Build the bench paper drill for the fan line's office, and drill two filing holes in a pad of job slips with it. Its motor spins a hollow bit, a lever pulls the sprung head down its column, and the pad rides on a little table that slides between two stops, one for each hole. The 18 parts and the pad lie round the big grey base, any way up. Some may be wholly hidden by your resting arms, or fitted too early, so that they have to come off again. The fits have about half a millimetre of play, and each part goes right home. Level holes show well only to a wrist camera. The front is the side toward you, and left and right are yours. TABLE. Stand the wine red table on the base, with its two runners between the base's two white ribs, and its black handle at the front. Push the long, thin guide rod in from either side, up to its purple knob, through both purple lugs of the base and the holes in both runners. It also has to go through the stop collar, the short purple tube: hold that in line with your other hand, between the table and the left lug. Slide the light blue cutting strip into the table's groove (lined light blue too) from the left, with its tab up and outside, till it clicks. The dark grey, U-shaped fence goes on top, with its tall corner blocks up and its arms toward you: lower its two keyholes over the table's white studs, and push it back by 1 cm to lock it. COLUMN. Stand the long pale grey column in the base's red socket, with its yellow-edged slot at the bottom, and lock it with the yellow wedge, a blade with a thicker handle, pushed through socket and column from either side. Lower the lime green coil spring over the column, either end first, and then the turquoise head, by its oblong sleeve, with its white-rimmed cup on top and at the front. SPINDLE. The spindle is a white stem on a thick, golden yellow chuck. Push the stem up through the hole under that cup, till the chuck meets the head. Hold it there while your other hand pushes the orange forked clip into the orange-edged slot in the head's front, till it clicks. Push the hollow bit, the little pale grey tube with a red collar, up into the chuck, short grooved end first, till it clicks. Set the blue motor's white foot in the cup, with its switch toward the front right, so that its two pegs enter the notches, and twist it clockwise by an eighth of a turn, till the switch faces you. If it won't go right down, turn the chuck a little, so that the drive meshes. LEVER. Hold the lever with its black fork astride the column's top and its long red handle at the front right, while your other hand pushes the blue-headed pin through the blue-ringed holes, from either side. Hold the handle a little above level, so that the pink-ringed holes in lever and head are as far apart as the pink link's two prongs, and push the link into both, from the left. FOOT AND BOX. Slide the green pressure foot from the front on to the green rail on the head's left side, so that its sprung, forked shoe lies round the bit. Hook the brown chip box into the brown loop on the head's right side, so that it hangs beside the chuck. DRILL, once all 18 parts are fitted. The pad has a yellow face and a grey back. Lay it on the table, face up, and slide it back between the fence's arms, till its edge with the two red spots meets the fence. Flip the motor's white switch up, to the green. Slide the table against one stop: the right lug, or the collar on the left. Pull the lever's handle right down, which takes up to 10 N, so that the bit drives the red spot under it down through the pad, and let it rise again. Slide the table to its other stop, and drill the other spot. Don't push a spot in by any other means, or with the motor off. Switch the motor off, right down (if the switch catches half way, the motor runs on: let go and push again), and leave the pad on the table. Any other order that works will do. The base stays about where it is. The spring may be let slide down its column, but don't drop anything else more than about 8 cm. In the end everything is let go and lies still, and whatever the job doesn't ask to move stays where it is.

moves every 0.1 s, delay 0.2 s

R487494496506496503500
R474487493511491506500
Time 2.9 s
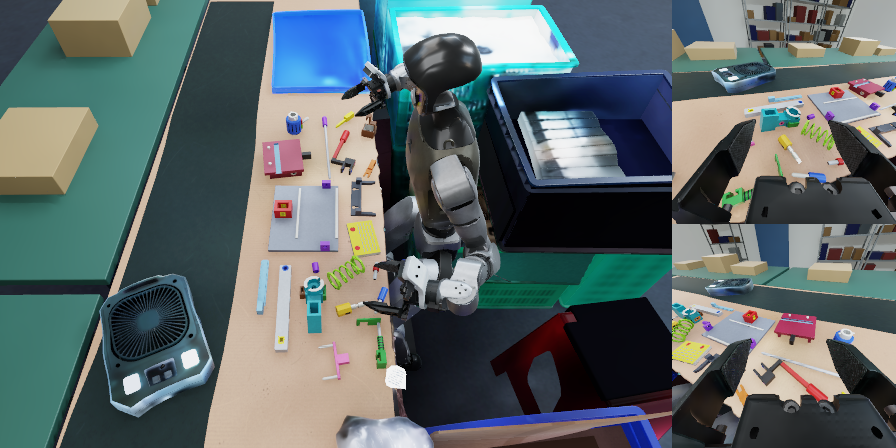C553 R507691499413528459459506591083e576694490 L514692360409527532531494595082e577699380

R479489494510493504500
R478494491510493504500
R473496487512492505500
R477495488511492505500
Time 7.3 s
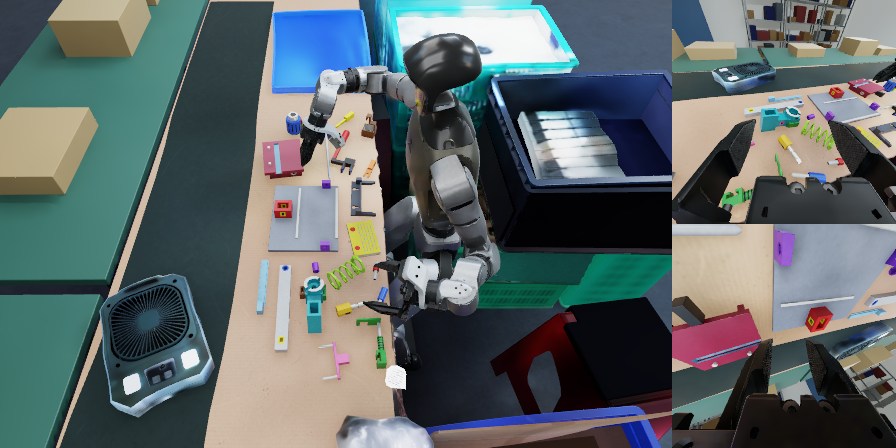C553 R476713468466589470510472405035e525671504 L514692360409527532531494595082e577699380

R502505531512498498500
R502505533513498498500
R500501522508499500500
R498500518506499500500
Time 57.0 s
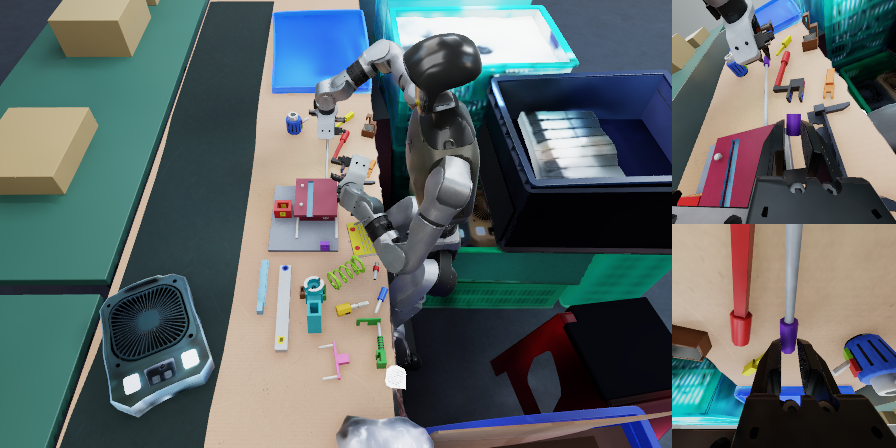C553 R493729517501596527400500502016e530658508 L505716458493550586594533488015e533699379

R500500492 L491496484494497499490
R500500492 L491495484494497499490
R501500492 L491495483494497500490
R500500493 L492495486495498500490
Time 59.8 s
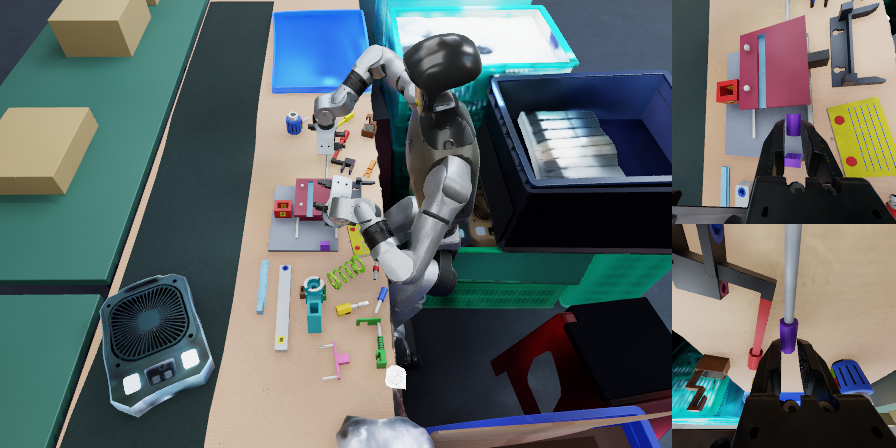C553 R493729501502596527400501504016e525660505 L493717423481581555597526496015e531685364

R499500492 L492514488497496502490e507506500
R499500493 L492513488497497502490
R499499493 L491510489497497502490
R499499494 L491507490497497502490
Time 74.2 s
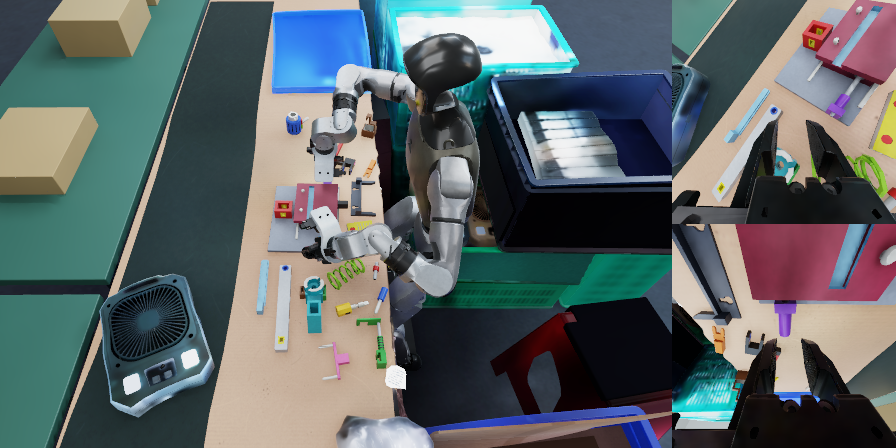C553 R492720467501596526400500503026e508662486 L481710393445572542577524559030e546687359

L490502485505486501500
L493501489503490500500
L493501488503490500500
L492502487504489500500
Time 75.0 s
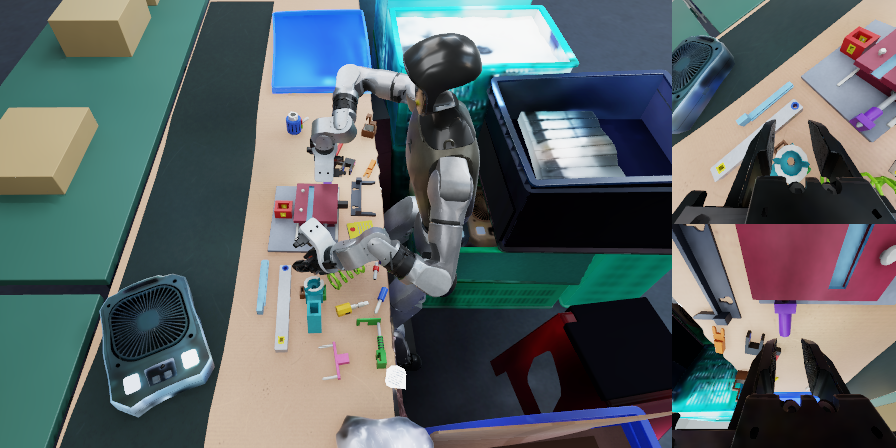C553 R492720467501596526400500503026e508662486 L475711385434567533558518579035e546691362

L489503486504487501500
L492502488502490501500
L492503487502490501500
L490504487503489501500
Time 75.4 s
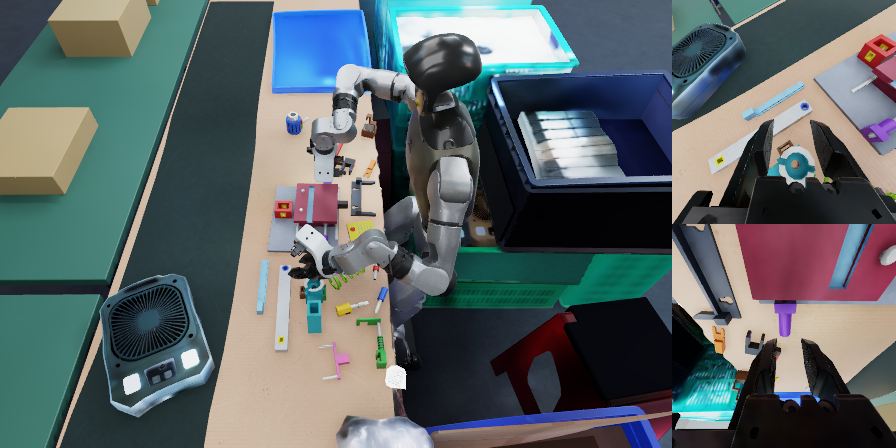C553 R492720467501596526400500503026e508662486 L473712382430566529549515586040e545694364

L489505485504487501500
L491503488502490501500
L492504488502490500505
L490504488502489500505
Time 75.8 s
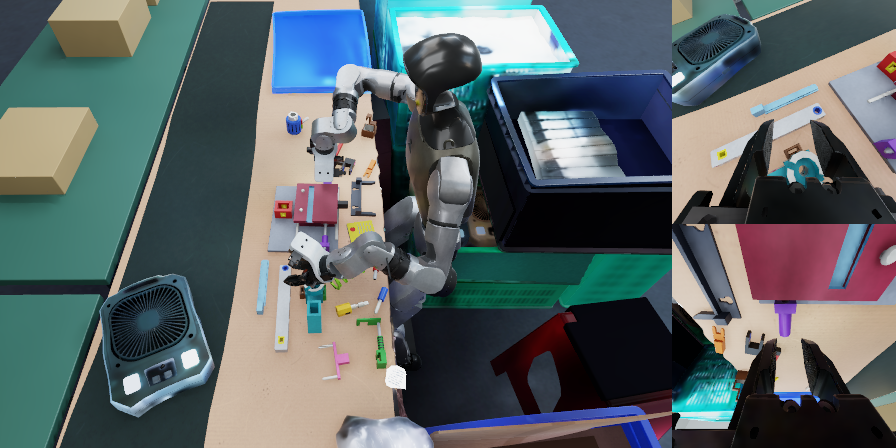C553 R492720467501596526400500503026e508662486 L469713378426563522536511593040e544696367

L489506487503487501500
L492505488502490501500
L492505489502491500500
L491504490501492501500
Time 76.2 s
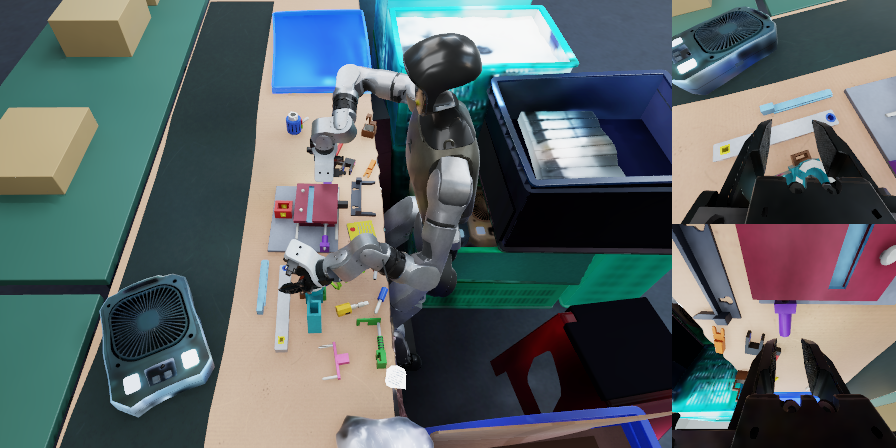C553 R492720467501596526400500503026e508662486 L467715374423562514524507597044e542698370

L491506492502492501500
L492506492501492501500
L491504493501493501500
L493502495500495501500
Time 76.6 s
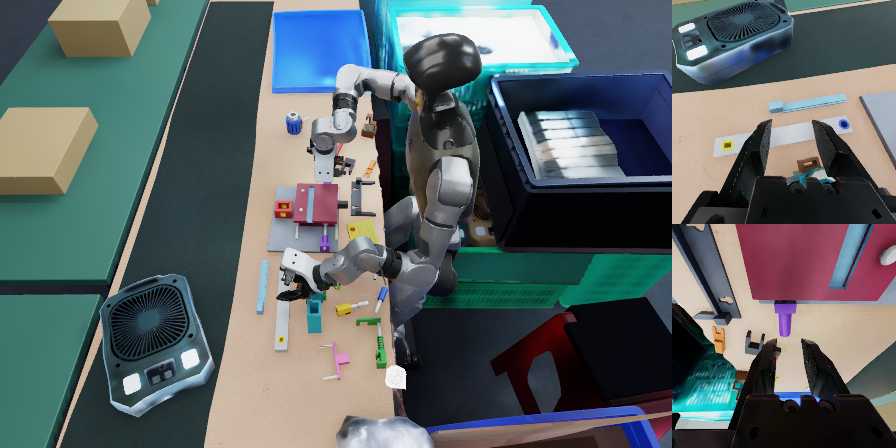C553 R492720467501596526400500503026e508662486 L464717371422562508513504599044e541699372

L494503497500497501500
L494504498500498501500
L494504499500498501500
L494503499500498501500
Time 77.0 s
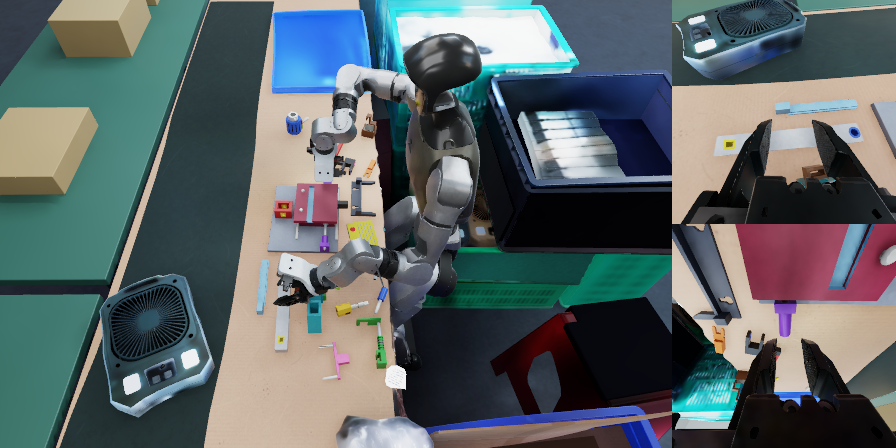C553 R492720467501596526400500503026e508662486 L462719369421561505508502600044e540700374

L494503499500498501500
L495503499
L495503500499498500500
L494502501
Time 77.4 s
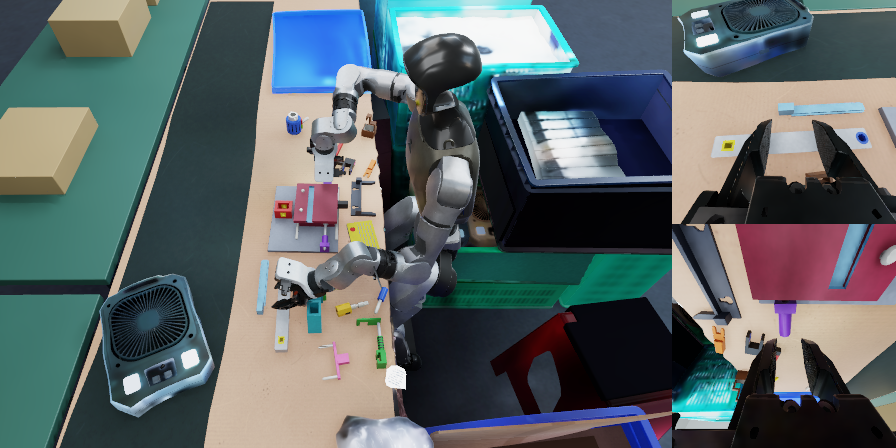C553 R492720467501596526400500503026e508662486 L461720367421561503504500600044e539700375

L494502501500498501500
L495503500
L495503500500499501500
L494502500499499501500
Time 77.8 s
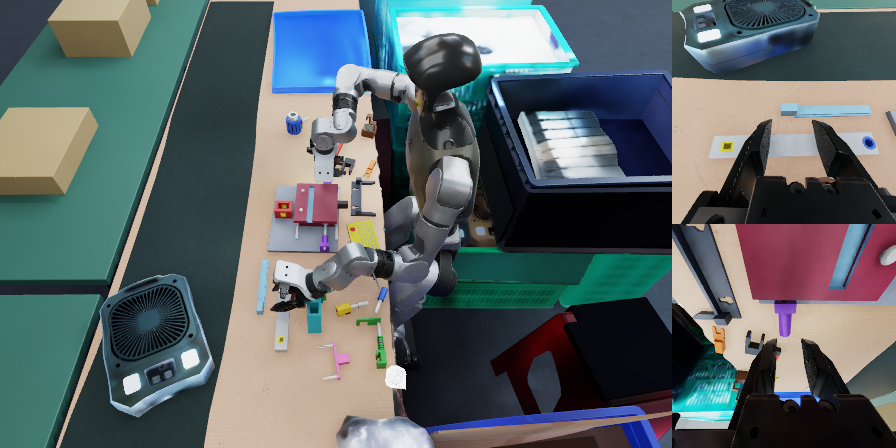C553 R492720467501596526400500503026e508662486 L460722367421561501501499600044e538700376

L494502501499499501500
L495502501499499501500
L496500502
L497500503
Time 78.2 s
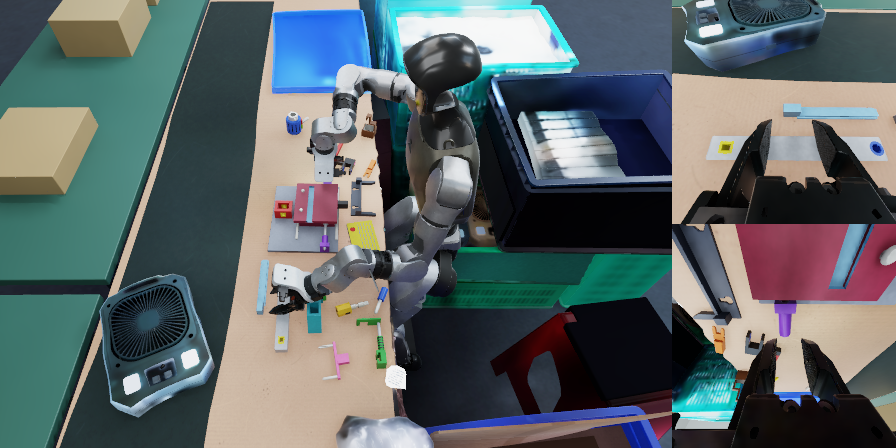C553 R492720467501596526400500503026e508662486 L459723365421561499498499600044e538700377

L497499503
L497499504
L498499504
L498499504
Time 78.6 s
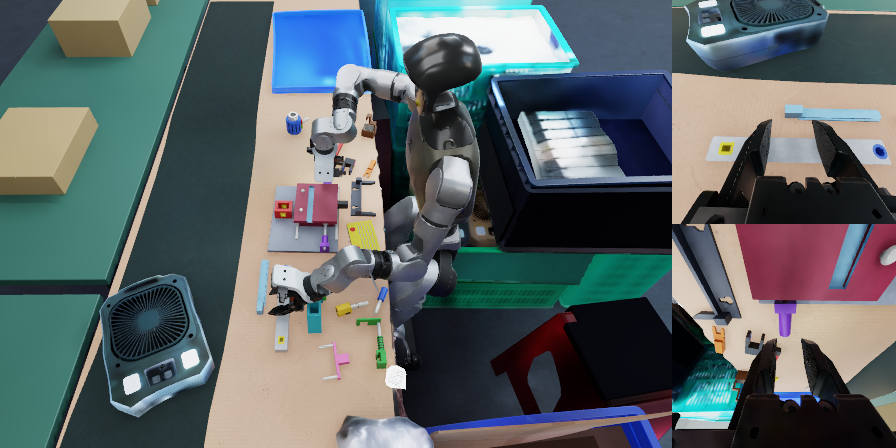C553 R492720467501596526400500503026e508662486 L459723365420560499497499600044e537700377

L499499503
L499499502
hold
hold
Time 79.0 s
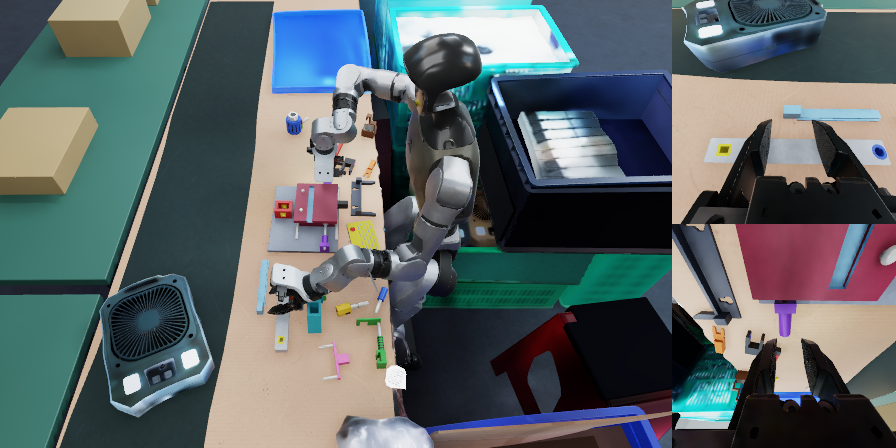C553 R492720467501596526400500503026e508662486 L459723366421561499498500600044e537700377

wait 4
L495503500
L490507500
L487511499
L491512499
L492511499
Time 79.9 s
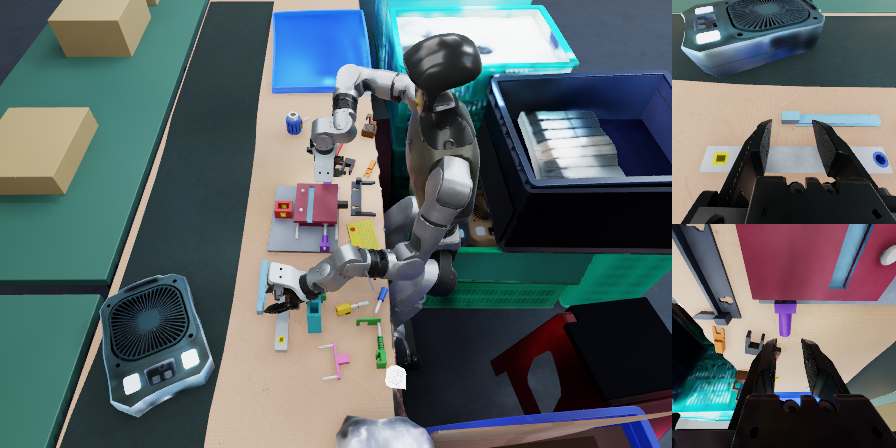C553 R492720467501596526400500503026e508662486 L455724366420560499499500600044e535700378

L491510499
L492508499
L494508499
L494508500
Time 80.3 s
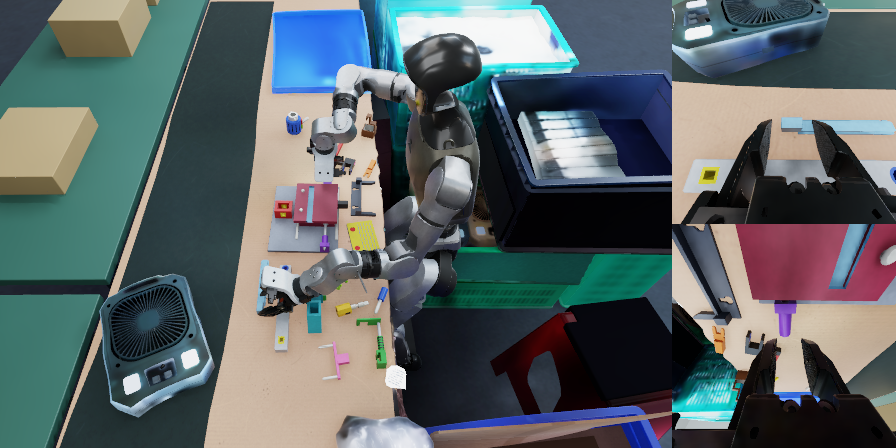C553 R492720467501596526400500503026e508662486 L452727366420560499499500600044e532698378

L493508500
L495506500
L498504499
hold
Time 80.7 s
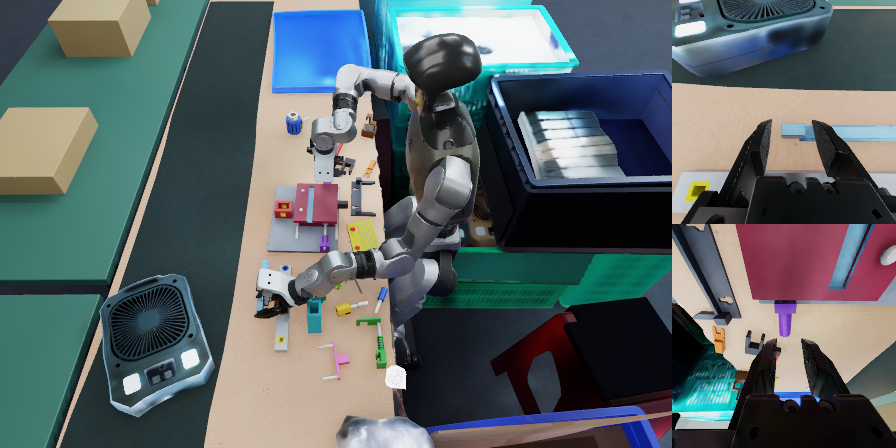C553 R492720467501596526400500503026e508662486 L450729366420560499499500600044e531698379

hold
hold
L500500500501500499460
L500500500501500499460
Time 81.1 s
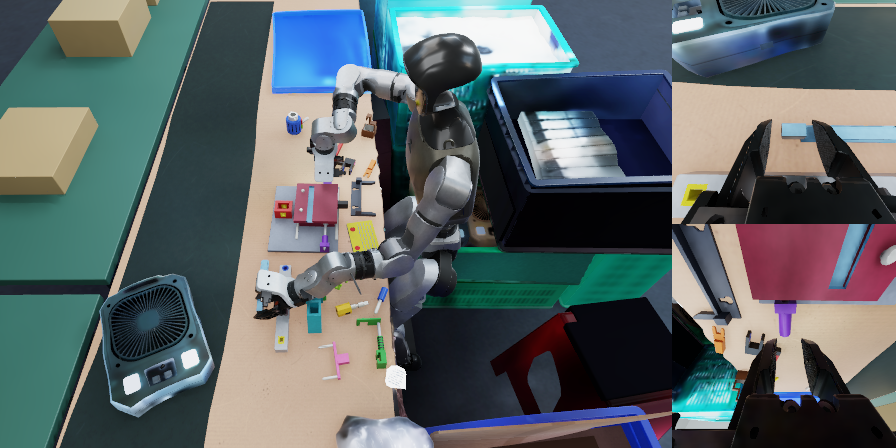C553 R492720467501596526400500503026e508662486 L450729366420560499499500600044e530697379

L500501500500500499470
L501501499500500500476
L501501500500500500476
L501500500500500500476
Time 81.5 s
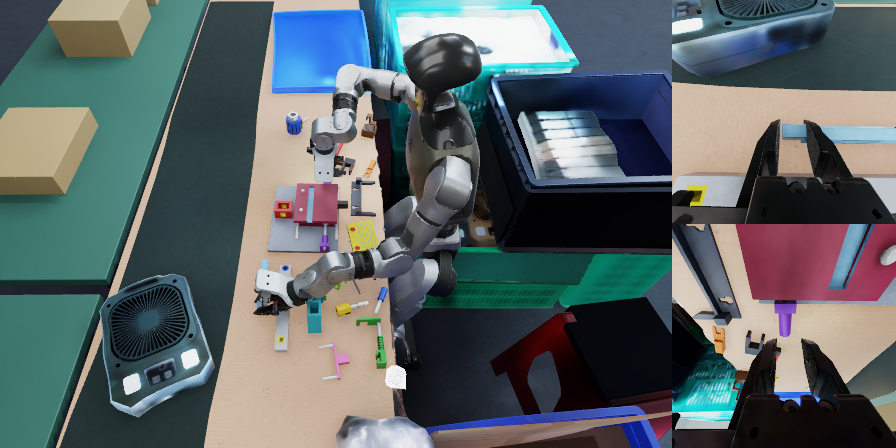C553 R492720467501596526400500503026e508662486 L450729366420560499499500600025e530697379

L504496500
L507491500
L506490500
L506486501
L507485501
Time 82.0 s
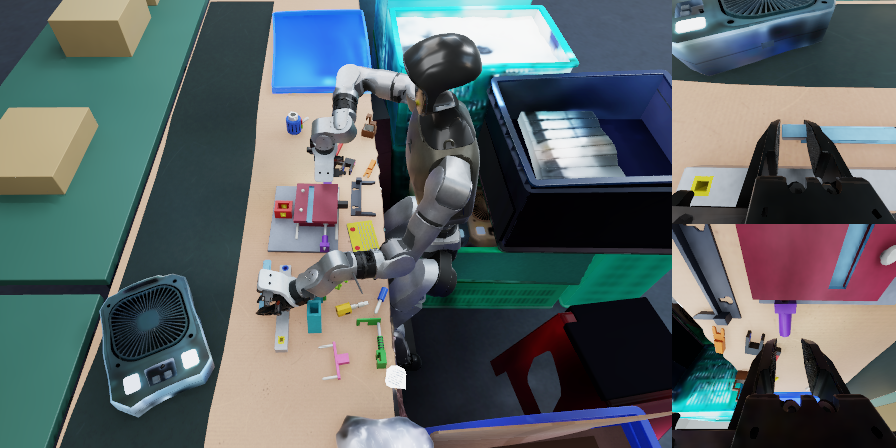C553 R492720467501596526400500503026e508662486 L452728366421561498499501600025e531698378

L506487500
L502492500
L501496500
hold
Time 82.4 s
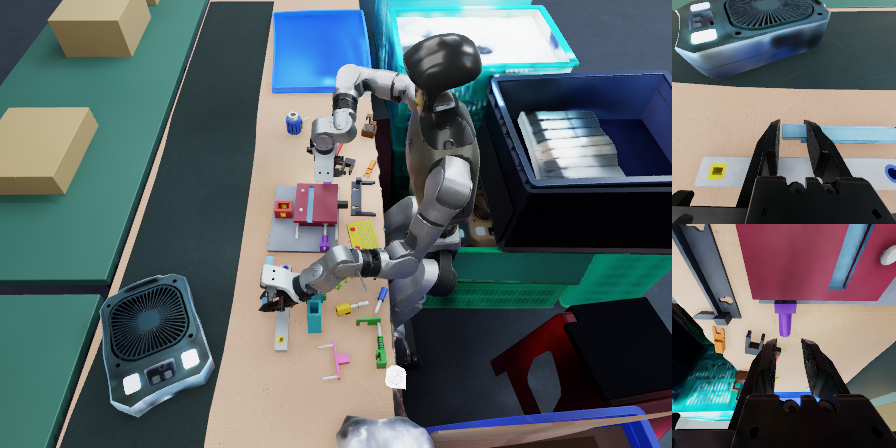C553 R492720467501596526400500503026e508662486 L453724366421561498498501600025e532698378

L500498500
hold
hold
R498497497498500501500 L500493500
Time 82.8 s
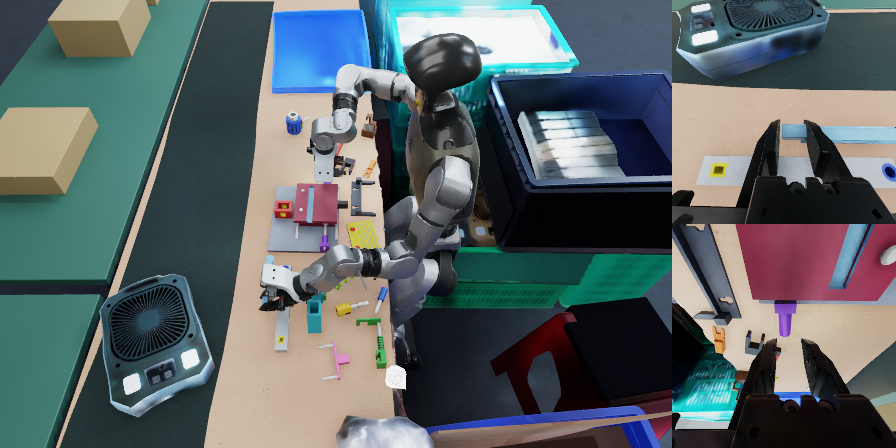C553 R492720467501596526400500503026e508662486 L453724366421561498498501600025e533698378

R496494495496500501500 L500487500
R493492492495499502500 L500483501
R493491491495499501500 L499481501
R492491491495499502500 L500482501
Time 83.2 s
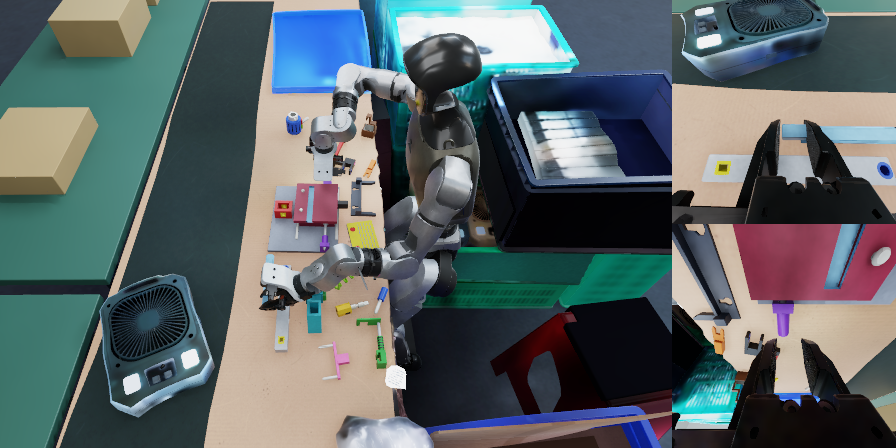C553 R491719466500597524400500503026e508661486 L454721366421561498498500600025e532698377

R492491492495499502500 L500483501
R492492492494499502514 L500483502
R491493492494499502514 L500483502500499501490
R491493492494500502508 L501483501
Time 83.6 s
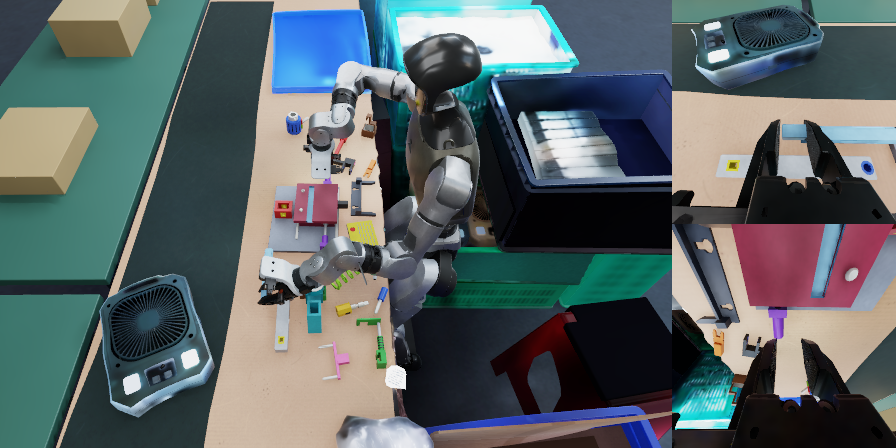C553 R489716463499598518400498501032e508660487 L454715366420561498498500600025e531696376

R492495493494500501500 L501482501
R492495493494500501500 L501482501
R492495493494499502500 L501482501
R492494493494499502500 L501483501500499501490
